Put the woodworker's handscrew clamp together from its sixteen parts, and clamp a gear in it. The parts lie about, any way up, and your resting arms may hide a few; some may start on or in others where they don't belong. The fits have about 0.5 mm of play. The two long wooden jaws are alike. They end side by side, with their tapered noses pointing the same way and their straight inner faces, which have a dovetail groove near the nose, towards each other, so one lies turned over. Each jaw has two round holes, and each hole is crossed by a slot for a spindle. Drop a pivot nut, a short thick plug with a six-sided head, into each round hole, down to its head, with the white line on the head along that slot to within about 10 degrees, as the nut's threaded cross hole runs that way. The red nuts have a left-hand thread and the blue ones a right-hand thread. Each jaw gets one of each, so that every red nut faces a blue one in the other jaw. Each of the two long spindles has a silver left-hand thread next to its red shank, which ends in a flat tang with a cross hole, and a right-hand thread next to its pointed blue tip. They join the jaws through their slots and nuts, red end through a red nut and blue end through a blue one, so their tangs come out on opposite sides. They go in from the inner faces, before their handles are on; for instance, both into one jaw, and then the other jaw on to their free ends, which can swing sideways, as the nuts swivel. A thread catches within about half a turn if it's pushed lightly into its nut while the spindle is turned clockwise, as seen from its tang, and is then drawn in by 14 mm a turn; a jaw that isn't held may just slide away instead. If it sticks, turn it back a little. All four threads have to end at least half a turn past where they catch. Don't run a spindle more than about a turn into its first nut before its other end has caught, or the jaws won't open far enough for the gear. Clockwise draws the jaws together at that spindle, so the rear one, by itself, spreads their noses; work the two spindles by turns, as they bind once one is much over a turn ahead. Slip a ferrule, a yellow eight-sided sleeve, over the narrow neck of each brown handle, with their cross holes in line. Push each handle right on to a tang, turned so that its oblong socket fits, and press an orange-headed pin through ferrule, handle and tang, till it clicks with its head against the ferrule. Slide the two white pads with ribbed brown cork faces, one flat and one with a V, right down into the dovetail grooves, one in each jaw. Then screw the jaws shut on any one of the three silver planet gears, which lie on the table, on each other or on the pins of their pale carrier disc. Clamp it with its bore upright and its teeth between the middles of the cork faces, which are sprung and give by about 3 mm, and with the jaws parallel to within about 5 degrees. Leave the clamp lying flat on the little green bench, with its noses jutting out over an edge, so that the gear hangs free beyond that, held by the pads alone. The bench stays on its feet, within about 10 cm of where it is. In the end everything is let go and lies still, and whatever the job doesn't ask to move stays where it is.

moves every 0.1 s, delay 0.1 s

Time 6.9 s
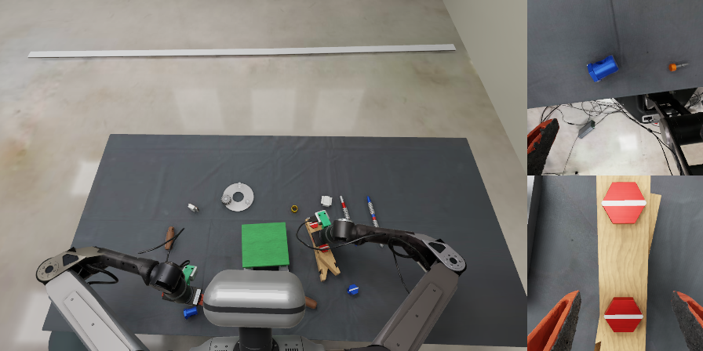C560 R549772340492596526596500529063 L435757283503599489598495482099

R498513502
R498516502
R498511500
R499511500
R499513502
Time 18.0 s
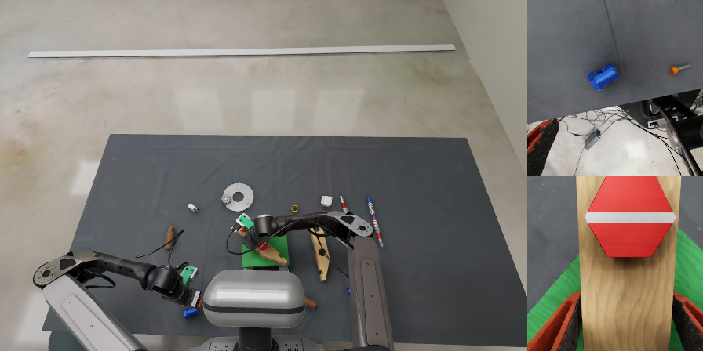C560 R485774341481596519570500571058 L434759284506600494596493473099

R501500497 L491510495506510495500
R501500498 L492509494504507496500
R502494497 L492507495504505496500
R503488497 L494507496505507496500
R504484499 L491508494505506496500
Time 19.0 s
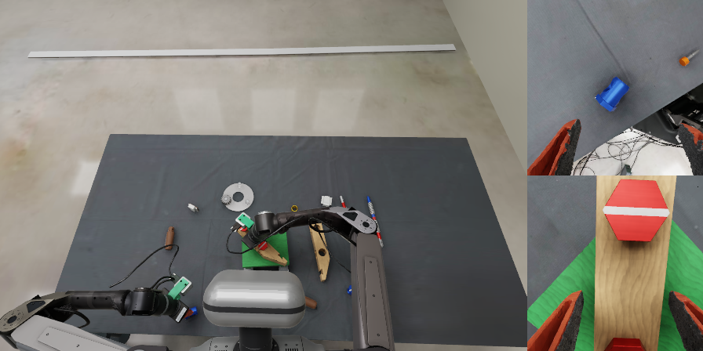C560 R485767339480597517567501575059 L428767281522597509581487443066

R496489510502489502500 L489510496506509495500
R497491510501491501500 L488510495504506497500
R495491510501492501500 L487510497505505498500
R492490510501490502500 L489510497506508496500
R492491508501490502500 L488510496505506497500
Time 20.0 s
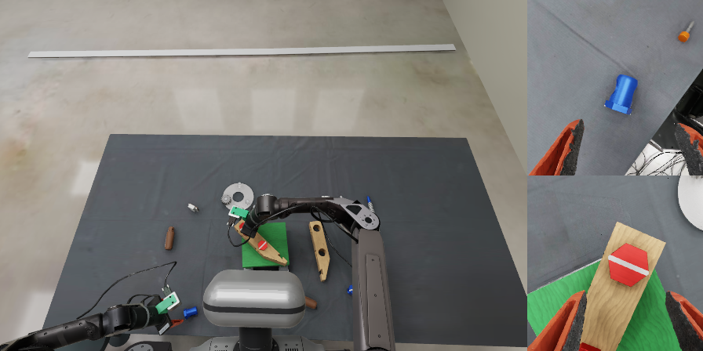C560 R480759347469595511535501594055 L422775278542589518556490418063

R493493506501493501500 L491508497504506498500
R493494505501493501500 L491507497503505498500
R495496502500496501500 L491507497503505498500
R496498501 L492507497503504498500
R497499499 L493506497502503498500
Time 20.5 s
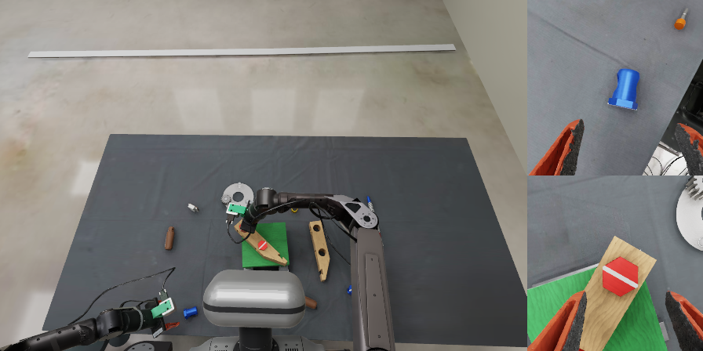C560 R478757350467594508526500597055 L419779277549585519545494411063

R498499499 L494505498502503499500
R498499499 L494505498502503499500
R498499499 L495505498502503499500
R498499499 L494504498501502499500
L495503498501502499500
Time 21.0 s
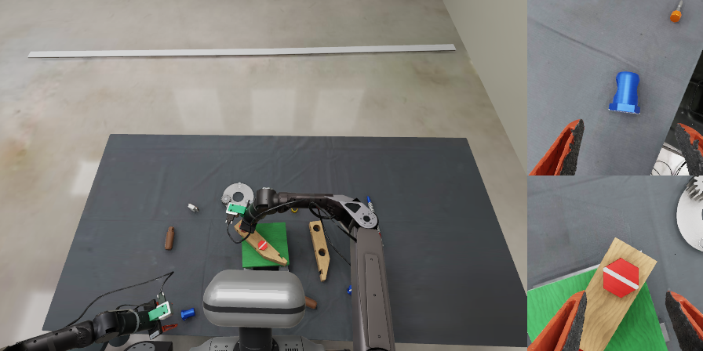C560 R478757350467594508526501597055 L418781276553583519539496408063

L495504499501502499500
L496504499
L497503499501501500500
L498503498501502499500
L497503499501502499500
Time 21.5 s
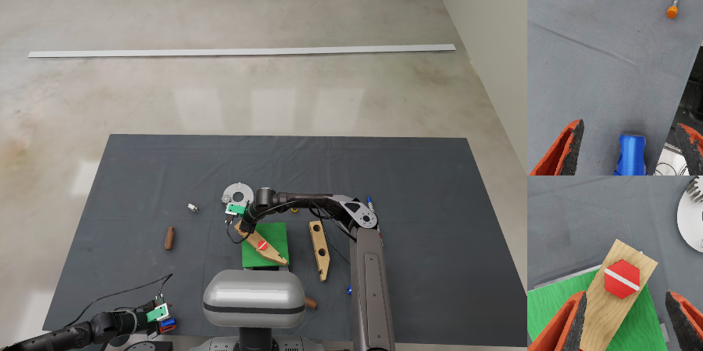C560 R478757349467594508526501597055 L416782275555581519535498406063

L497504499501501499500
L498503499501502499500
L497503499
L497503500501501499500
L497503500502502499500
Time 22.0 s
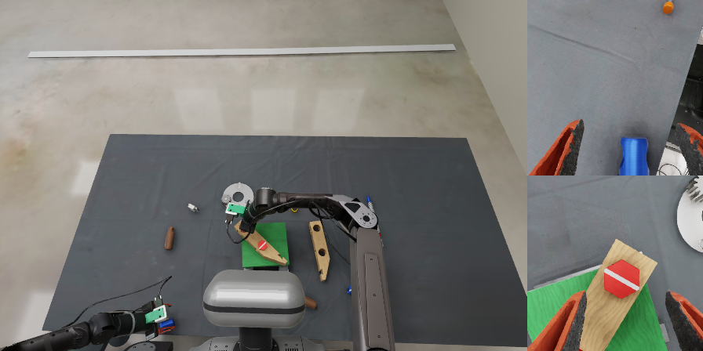C560 R478757350467594508526501597055 L415783275557580518532499405063

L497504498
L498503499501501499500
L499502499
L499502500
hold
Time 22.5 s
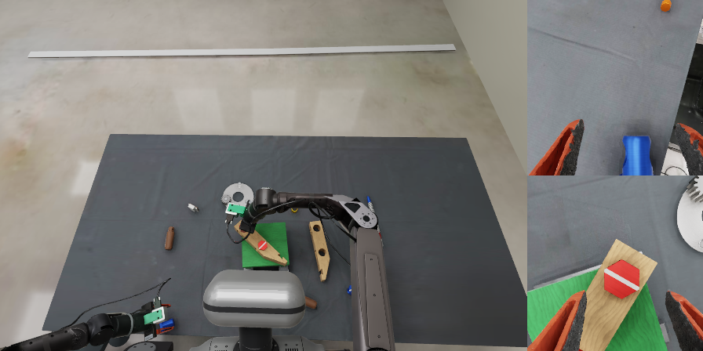C560 R478757349467594508526501597054 L415783275559579519529501404063

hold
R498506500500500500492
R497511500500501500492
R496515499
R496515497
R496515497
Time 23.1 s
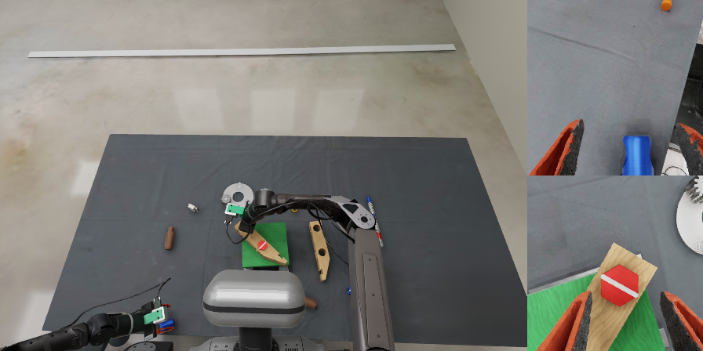C560 R477760350467594509526500597047 L415784275559579519529501404063

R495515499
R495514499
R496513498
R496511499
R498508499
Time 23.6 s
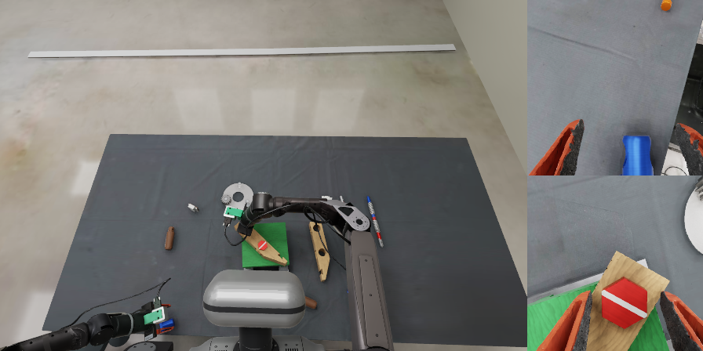C560 R475765350467594509526500596047 L415784275559579519529501404063

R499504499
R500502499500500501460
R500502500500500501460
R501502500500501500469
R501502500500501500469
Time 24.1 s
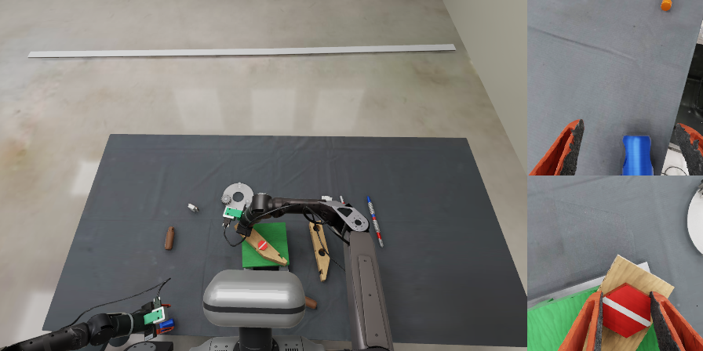C560 R474766350466594509526501596032 L415784275559579519529501404063

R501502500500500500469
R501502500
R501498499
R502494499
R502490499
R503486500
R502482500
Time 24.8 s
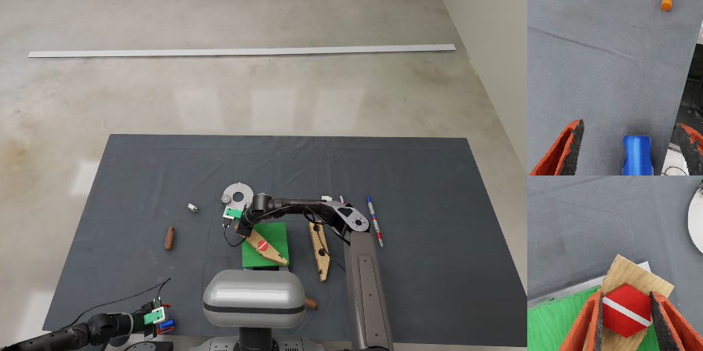C560 R474766349466594509526501596032 L415784275559579519529501404063

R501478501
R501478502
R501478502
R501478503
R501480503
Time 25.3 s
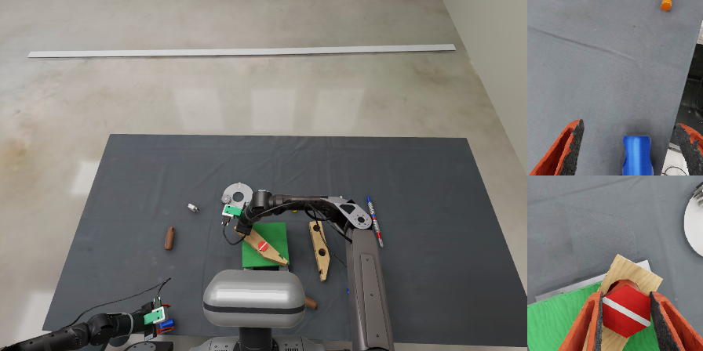C560 R474759349466594508526502596032 L415784275559579519529501404063

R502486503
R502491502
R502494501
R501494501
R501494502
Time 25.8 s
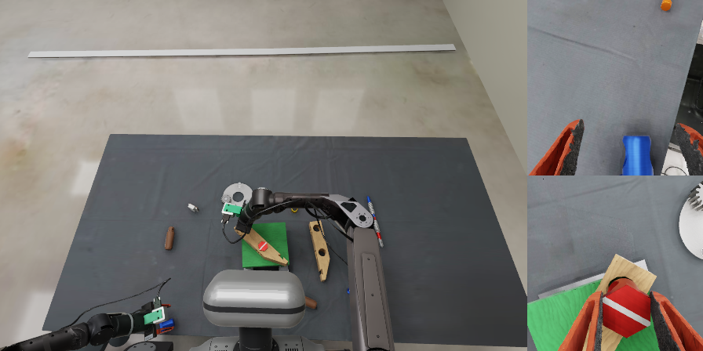C560 R474756349466594508526501596032 L415784275559579519529501404063

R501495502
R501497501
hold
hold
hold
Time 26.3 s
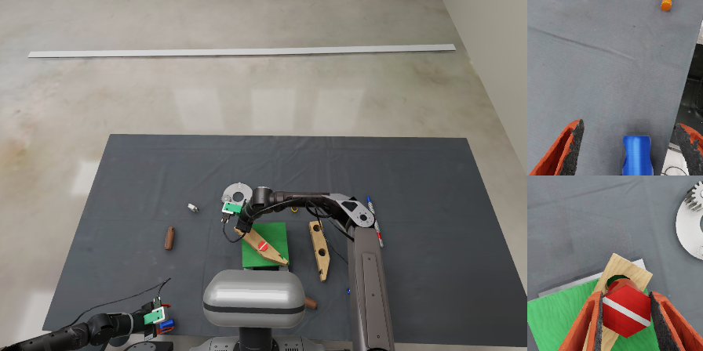C560 R475755350466594509526501596032 L415784275559579519529501404063

hold
R505499501 L494500497499500502500
R511497502500502500490 L489501494499500503500
R515496503 L486501492499499504500
R517495504501502500490 L483501492498498505500
R512497503 L488500495499499503500
R512497504500502500490 L490500495499499503500
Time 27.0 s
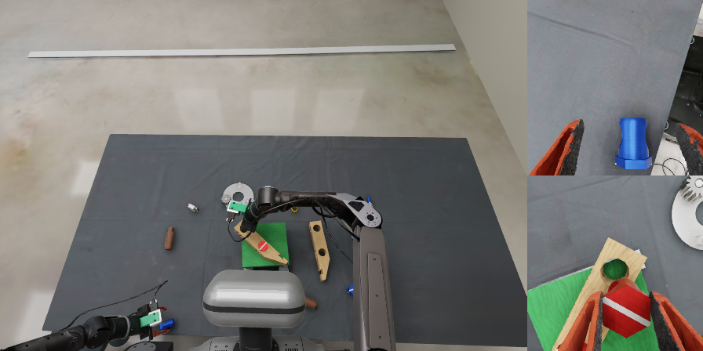C560 R479754350466594509528501596032 L411784273556581518530501405063

R513497503 L489501494498499503500
R516496503500502500490 L489501494499499503500
R517496504500503500490 L488501494499499504500
R516497504 L488501494499499504500
R516497504501502500490 L488500494499499503500
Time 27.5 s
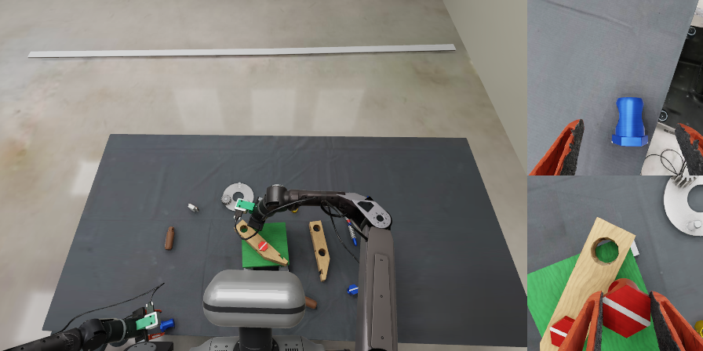C560 R486752351466594510531501595032 L407785270552584518531501405063

R516496503501502500490 L489500493498499503500
R511497503 L491500496499499503500
R512498504500503500490 L492500497
R514499503500503500490 L492500496499500502500
R516500503500504500490 L490500495499499503500
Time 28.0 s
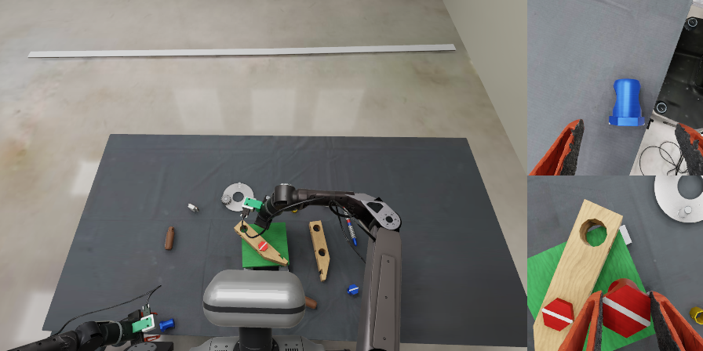C560 R492751351467594511534501594032 L403785268549585517532500405063

R517499504500505500490 L491500496499499503500
R517499504500504499490 L491500495499499503500
R517499505501504499490 L491500495499499503500
R514499504501503500490 L491500495
R515500504501504500490 L494500497
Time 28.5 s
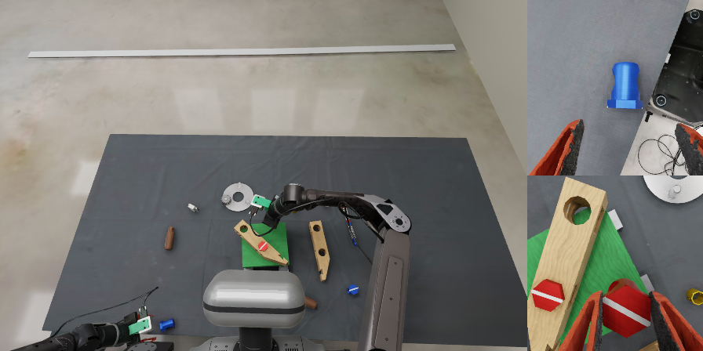C560 R499751352468594513540501591032 L400785266546587516533500406063

R516501504500506500490 L496500499
R517502504500506500490 L498499500
R517503504501506500490 L498499500
R517503504501506500490 L498499500
R517504502500506500490 L498499500
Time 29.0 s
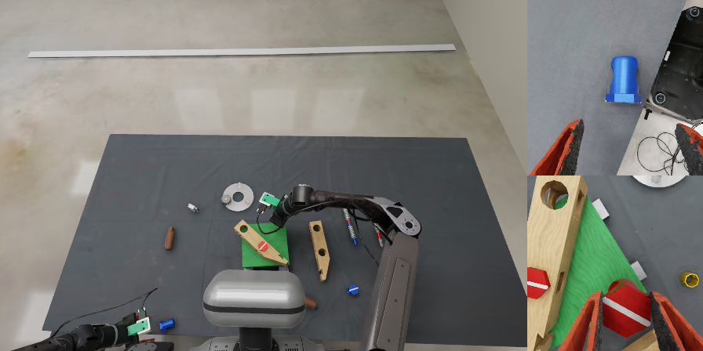C560 R506751353469594517549501587032 L399785266545588516533500406063

R513504502500505500490
R513504502500504500490
R514505502500505500490
R516506503500506500490
R517507503500506499490
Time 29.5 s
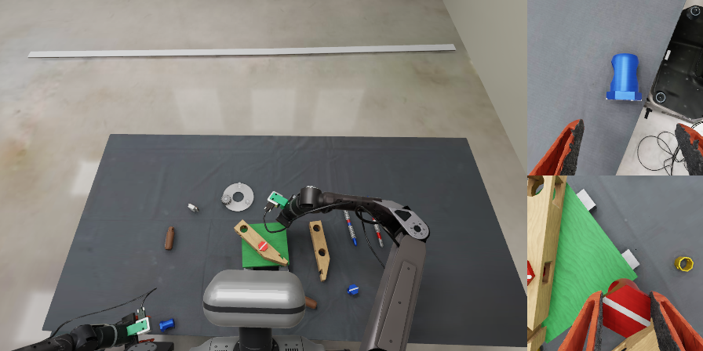C560 R512752354471594519556501583032 L398785266545588516533500406063

R516507503500506499490
R516506502500506500490
R512505501500505500490
R512506502500504500490
R512508502500504500490
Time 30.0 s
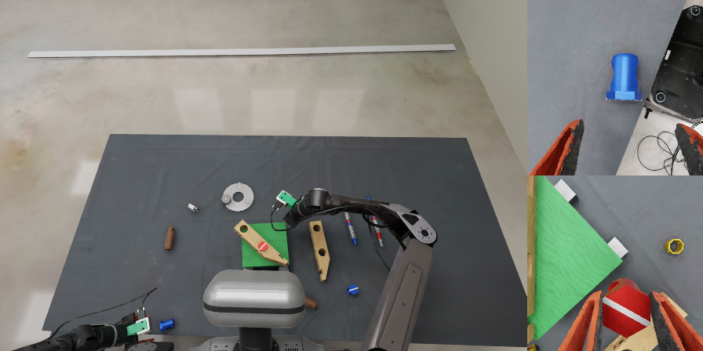C560 R519754355473594522564501577032 L398785266545588516533500406063

R514510502500505500490
R515510502500504500490
R515510502500504500490
R515510502500505500490
R511507501500504500490
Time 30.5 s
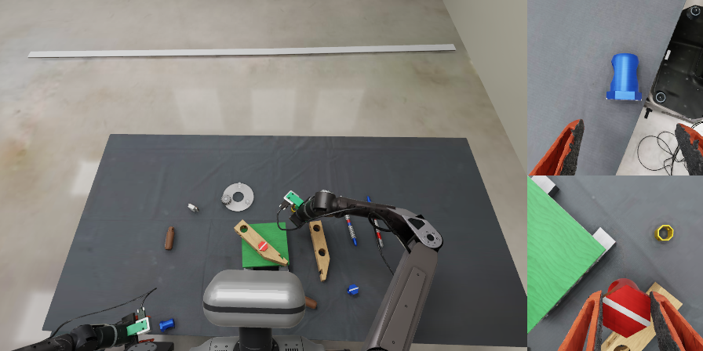C560 R526757356475594524570500572032 L398785266545588516533500406063

R510508501
R511510502500501500490
R512512502500502500490
R513513502
R512513503500502500490
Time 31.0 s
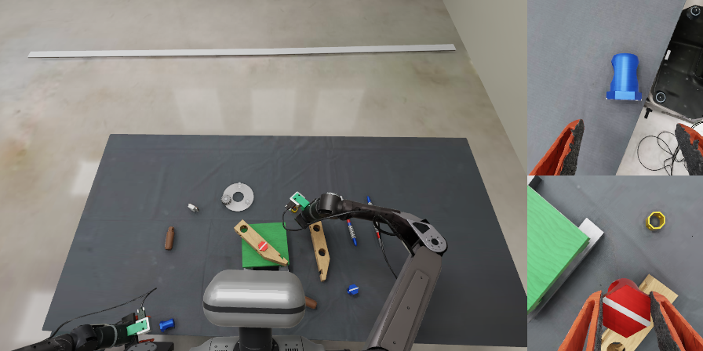C560 R531761356476594525572500569032 L398785266545588516533500406063

R512513503
R512512503500502500490
R510510503
R510510503500502500490
R510512503500502501490
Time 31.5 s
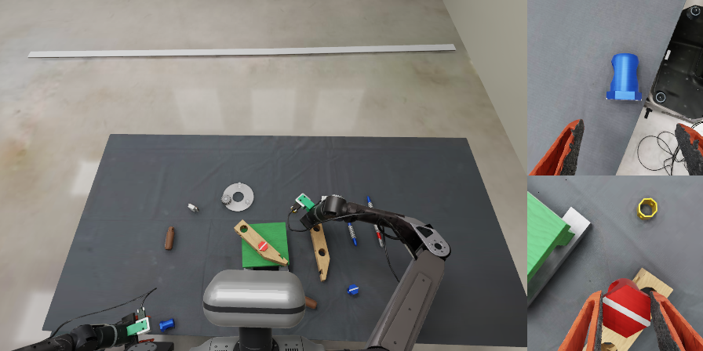C560 R536766357477594525574500567032 L398785266545588516533500406063

R511513502500502501490
R512513502500502500490
R510512502
R509510502500502500490
R508509501
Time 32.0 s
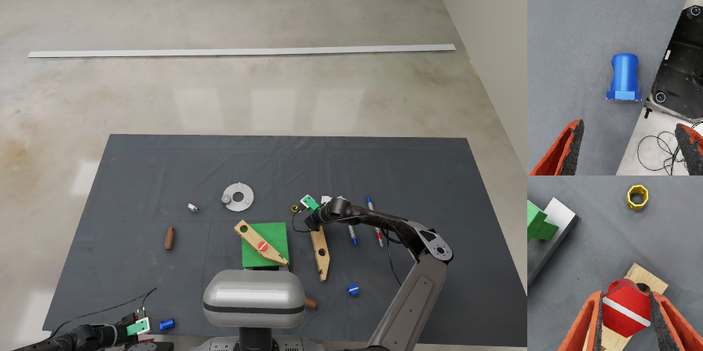C560 R540770357478594525576500565032 L398785266545588516533500406063

R507509502
R507508502500502500490
R506507502
R505507502
R505506502
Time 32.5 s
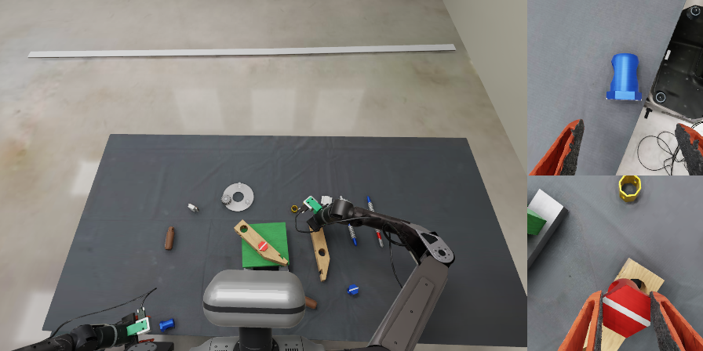C560 R543773358478594526577500564032 L398785266545588516533500406063

R505506501
R504506502
R504505502501501500490
R503505501
R503504501
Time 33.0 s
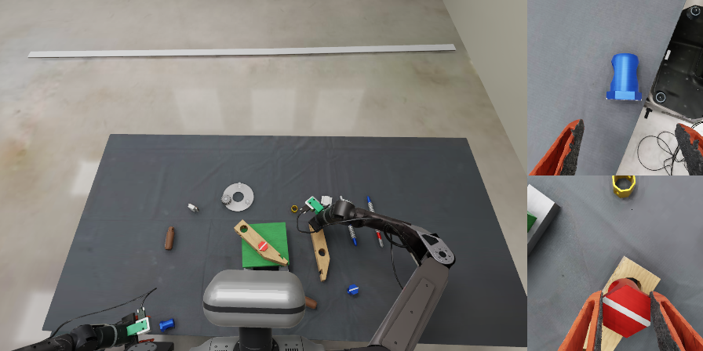C560 R545775358479594526578500563032 L398785266545588516533500406063

R503504501
R502504501
R502504501
R503504501500501500490
R503504502
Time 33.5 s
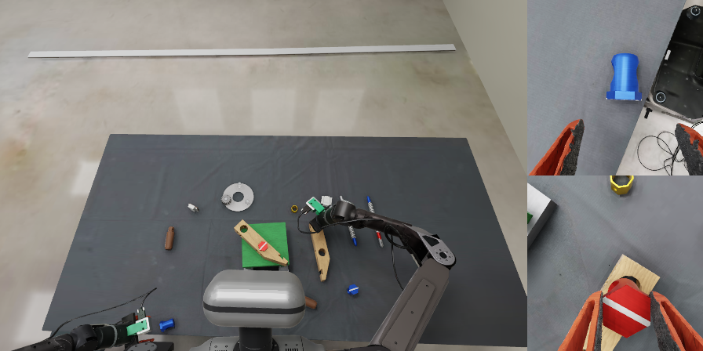C560 R545776358479594526578500563032 L398785266545588516533500406063

R503504502
R503504502
R502504501
R503504501
R503504501
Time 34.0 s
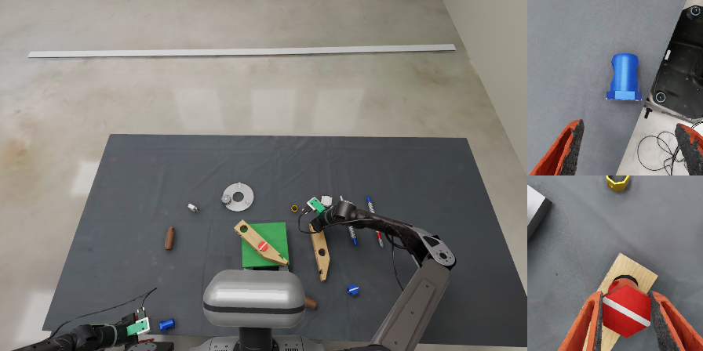C560 R546777358479594526578500562032 L398785266545588516533500406063

R503504502
R502503502
R501502501
hold
hold
hold
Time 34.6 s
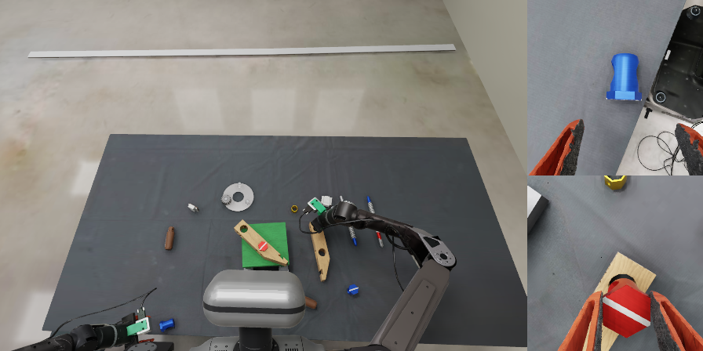C560 R547778358479594526578500562032 L398785266545588516533500406063

hold
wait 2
R498501500501502500490 L502506501500500499489
R497502499501503499490 L505511502501500498489
R496502498 L506512502501501497494
R495502497 L508513502501501496500
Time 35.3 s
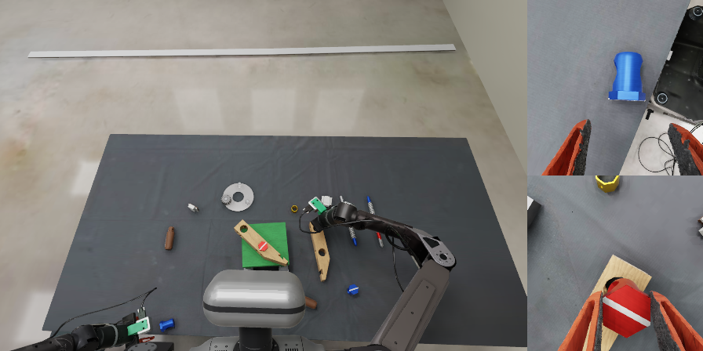C560 R548778359480594529580499559032 L399787266546587517533501406053

R495501498 L506514502501500497500
R495500498 L506513501500501497500
R496500498 L507512502500501497500
R496500498 L507514503
R497500498 L506511501501500498500
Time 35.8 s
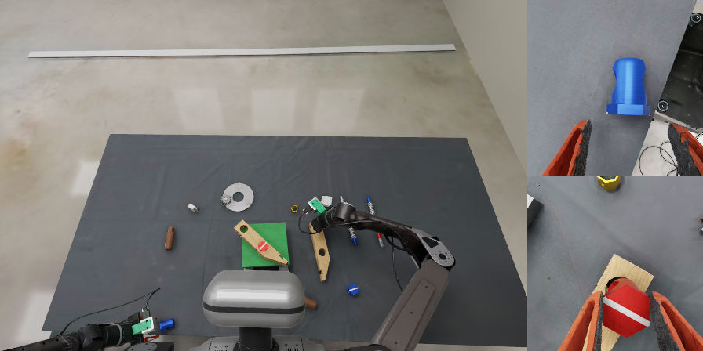C560 R547779359480594528580499560032 L401793267549585517533500406053

R498500499 L506510500
L505512500
L507511501
L507509501
L504506500
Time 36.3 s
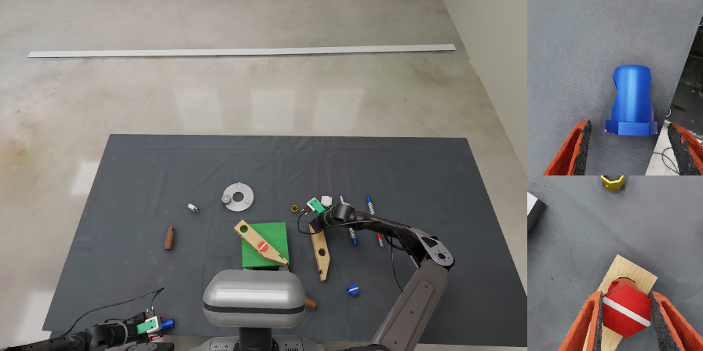C560 R546778358480594528580499560032 L404797268551584519533501406053

L501504499
L500502499499500500460
L500502499499500500460
L500502500500500500461
L500502500500500500464
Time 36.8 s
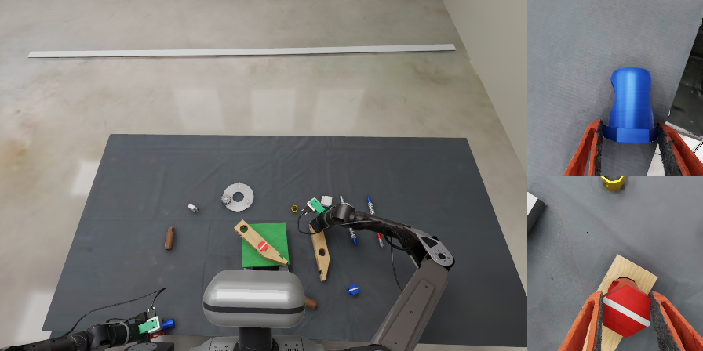C560 R546779358480594528580499560032 L404798268551584518533501405036

L500501500500500500464
L500501499499500500464
hold
hold
hold
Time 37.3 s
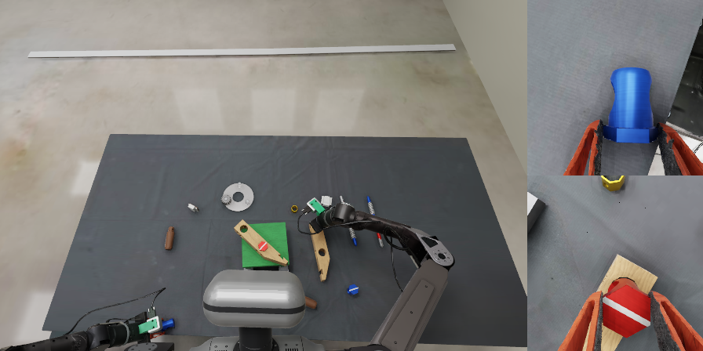C560 R546779358480594528580499560032 L404798268551584518532501405036

hold
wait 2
L500497500
L501493501
L501490502
L500488502
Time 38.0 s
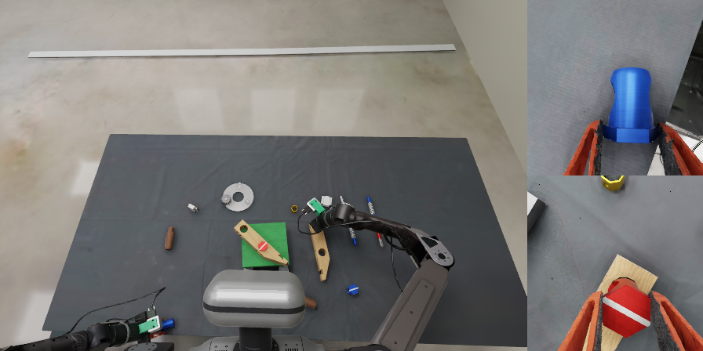C560 R546779358480594528580499560032 L404798268551584517533499406036

L500487502
L502486504
L504487505
L504488506
L505488506
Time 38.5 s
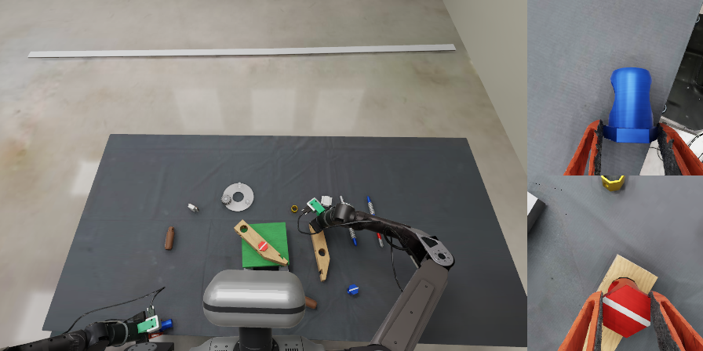C560 R546779358480594528580499560032 L403796268549586516533498405036

L505488506
L504489505
L504489505
L504490505
L504490505
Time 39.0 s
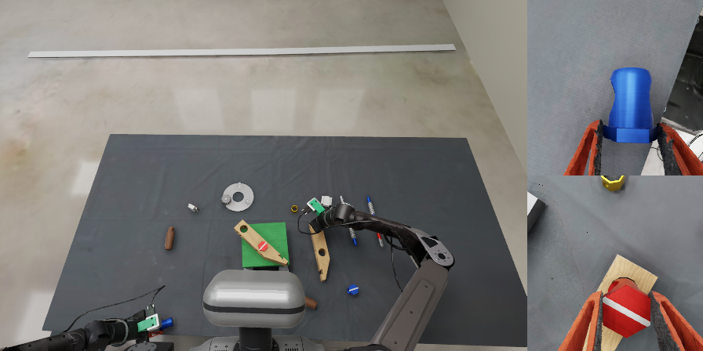C560 R546779358480594528580499560032 L404794269549586515533498406036

L504490505
L504490505501500499490
L504490505
L504490505
L504491504
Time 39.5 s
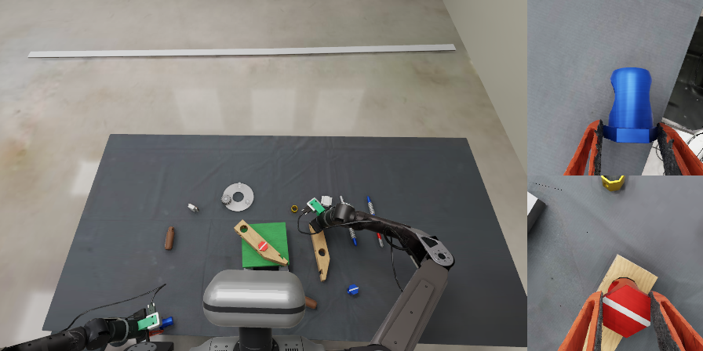C560 R546779358480594528580499560032 L404792269549586514533497405036

L504491504
L504491505
L504490505
L504490505
L504490505
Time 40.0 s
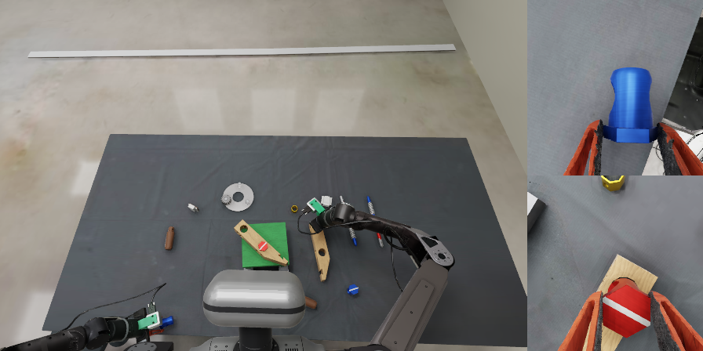C560 R546779358480594528580499560032 L405791270549586514533497405036

L504491505
L503492504
L503493503
L503493503
L503493503
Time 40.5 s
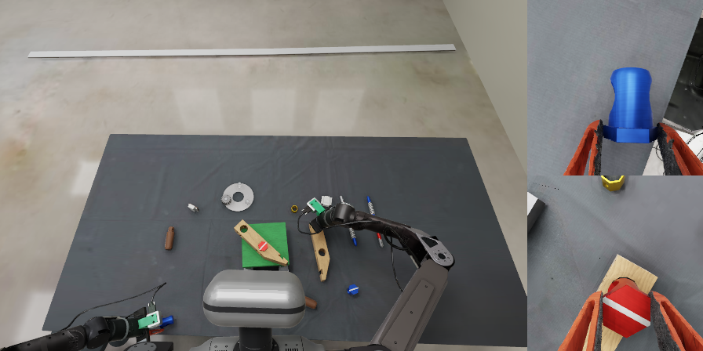C560 R546779358480594528580499560032 L405791270549586515532497405036

L502495503
L502497502
L501498501
hold
hold
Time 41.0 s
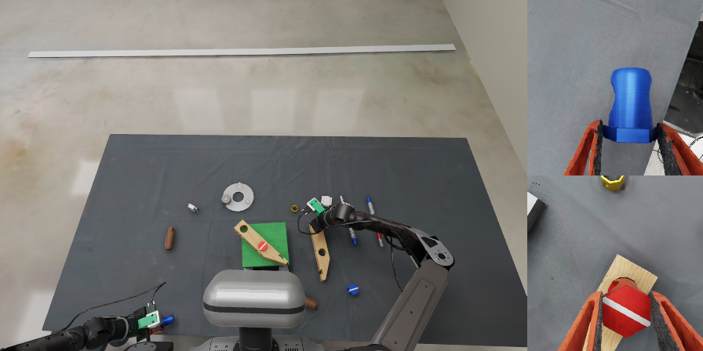C560 R546779358480594528580499560032 L406789271550585516533499405036

hold
L504496504499500499490
L507493508
L508492509498500500490
L509492507497500500490
L510491508
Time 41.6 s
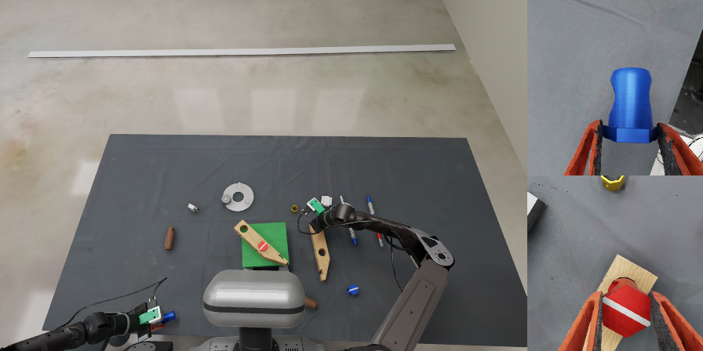C560 R546779358480594528580499560032 L407786274550585515533497406036

L510492508498500499490
L510492508497500499490
L508495505
L509494506
L508493506497501500490
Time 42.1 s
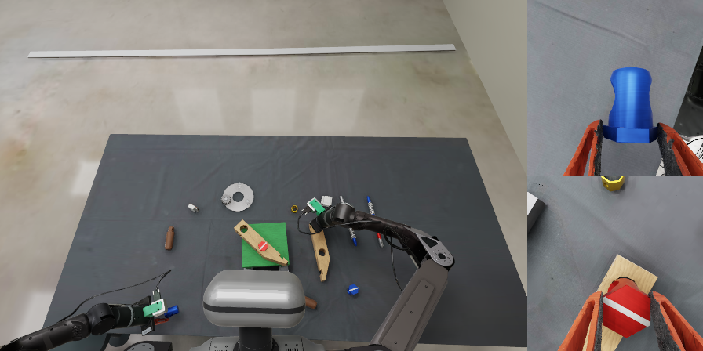C560 R546779358480594528580499560032 L411782278550586513534494406036

L510491509497501499490
L510492509
L510492508498500499490
L510492507497500500490
L510491508
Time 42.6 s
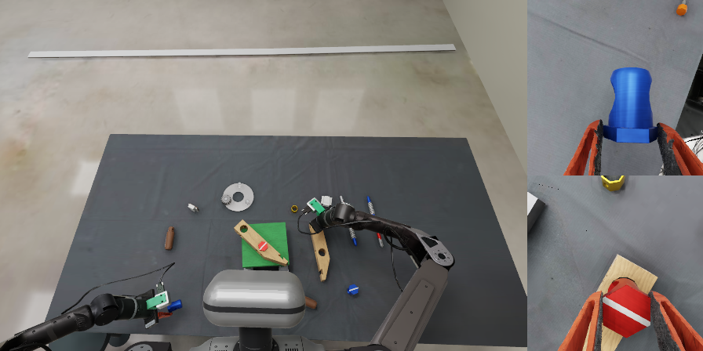C560 R546779358480594528580499560032 L415778282550586510534491406036

L509493506498501499490
L508494507
L508494508497500500490
L509493510
L511493510498501499490
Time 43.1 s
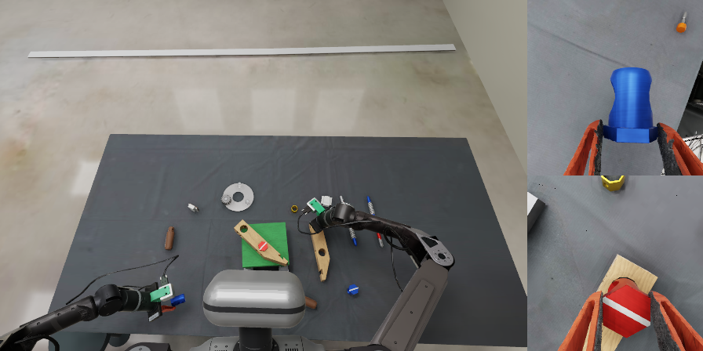C560 R546779358480594528580499560032 L418774286550586508535488407036

L510493509497501499490
L509493509497501499490
L508494511
L506496508498500500490
L507497508496500500490
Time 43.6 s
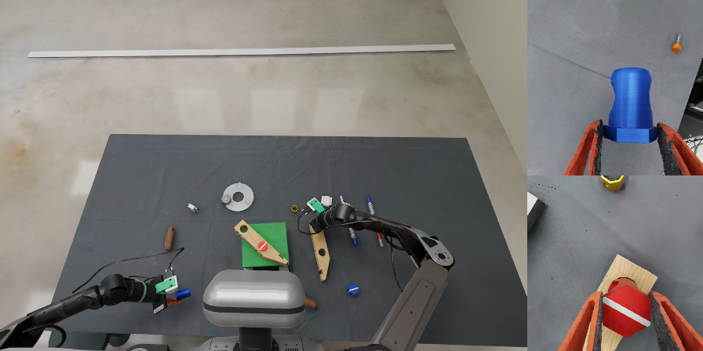C560 R546779358480594528580499560032 L423769290552586504533485407036

L508496510495500500490
L509495513495500500490
L509495512495500500490
L509496512495500500490
L509496511495500499490
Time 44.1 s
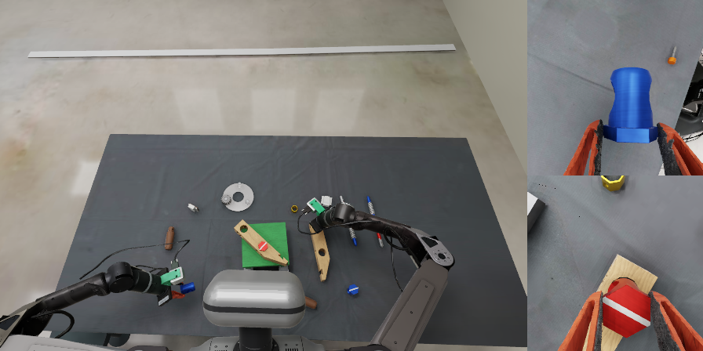C560 R546779358480594528580499560032 L427766294552586498534477409036

L506498507497500500490
L506498508496500500490
L507498510494500500490
L510497513493500500490
L510497512493500500490
